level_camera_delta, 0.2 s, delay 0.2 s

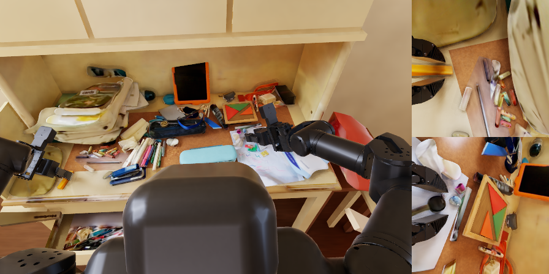R 174 788 737, -39 64 66, 86 0 51, 40. L -549 783 535, 10 93 35, 97 -1 -26, 30. Camera 803, -2 74 68, 100 3 0

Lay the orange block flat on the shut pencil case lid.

R500496499500500500460 L500499500500499500470
